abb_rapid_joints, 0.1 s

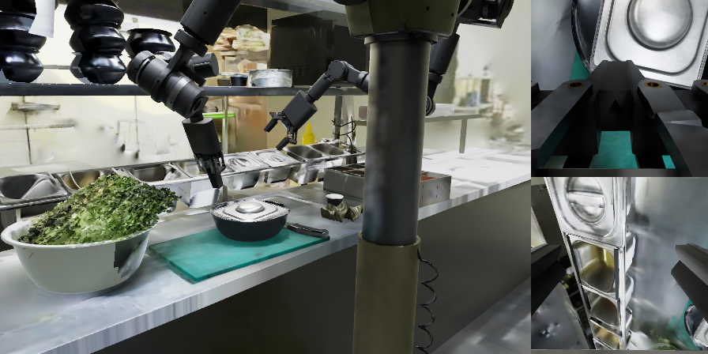R joints -77 99 74 -97 0 69 100, 565 -89 279, 64 27 -72, -75 1 -66, 76. L joints -113 -64 144 -101 -42 73 24, 429 245 189, 10 -36 -93, -96 -26 0, 0. Camera -590 922 444, 75 -63 -19, -65 -76 0
T_ROB_R: MoveAbsJ [-76.7,99.2,74.4,-97.0,0.3,68.6,99.8], vmax, fine, tool0;
T_ROB_R: g_MoveTo 76.3;
T_ROB_L: MoveAbsJ [-112.7,-64.0,143.6,-100.7,-42.1,73.1,23.7], vmax, fine, tool0;
T_ROB_L: g_MoveTo 0.0;

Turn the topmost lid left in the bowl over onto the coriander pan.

T_ROB_R: MoveAbsJ [-76.2,99.1,74.7,-96.7,0.5,69.0,99.6], vmax, fine, tool0;
T_ROB_R: g_MoveTo 77.3;
T_ROB_L: MoveAbsJ [-112.3,-65.7,144.4,-98.8,-40.7,72.2,23.5], vmax, fine, tool0;
